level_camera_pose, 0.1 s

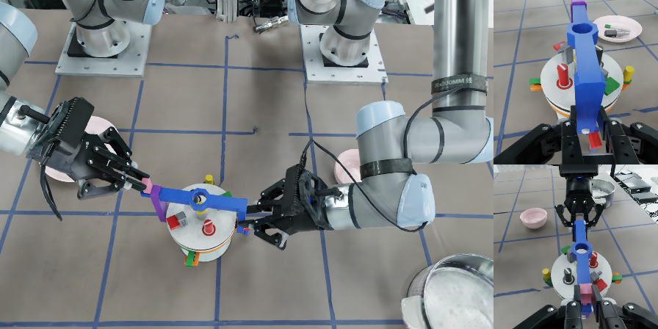R -157 559 286, 77 64 -10, -13 1 -99, 16. L 36 650 259, -79 60 13, 16 1 99, 27. Camera 801, 5 86 50, 100 -5 0
R461640321577564490487501401016 L509663315421560513516501599027

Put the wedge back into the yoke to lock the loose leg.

R461641321577564491487501401000 L509663315421560512516501599000
